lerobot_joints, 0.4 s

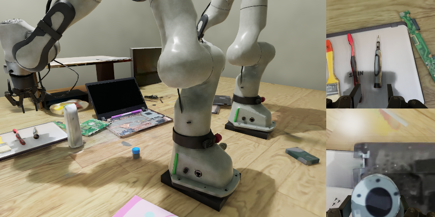R joints -25 5 -2 -149 -1 153 -48, 396 -453 88, 0 0 -100, 38 -93 0, 70. L joints 1 27 20 -108 -33 143 61, 662 468 157, 29 -10 -95, -31 -95 0, 42. Camera -290 772 437, 58 -74 -32, -79 -62 0
{"right_j1.pos": -24.7, "right_j2.pos": 5.5, "right_j3.pos": -1.7, "right_j4.pos": -148.6, "right_j5.pos": -0.9, "right_j6.pos": 153.4, "right_j7.pos": -47.9, "right_grip.pos": 80, "left_j1.pos": 0.8, "left_j2.pos": 27.1, "left_j3.pos": 20.2, "left_j4.pos": -108.2, "left_j5.pos": -32.8, "left_j6.pos": 143.4, "left_j7.pos": 61.1, "left_grip.pos": 48}

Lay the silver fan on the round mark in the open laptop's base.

{"right_j1.pos": -19.7, "right_j2.pos": 2.3, "right_j3.pos": 0.2, "right_j4.pos": -150.5, "right_j5.pos": -1.6, "right_j6.pos": 152.4, "right_j7.pos": -34.6, "right_grip.pos": 34, "left_j1.pos": 0.8, "left_j2.pos": 27.1, "left_j3.pos": 20.2, "left_j4.pos": -108.2, "left_j5.pos": -32.8, "left_j6.pos": 143.4, "left_j7.pos": 61.1, "left_grip.pos": 47}
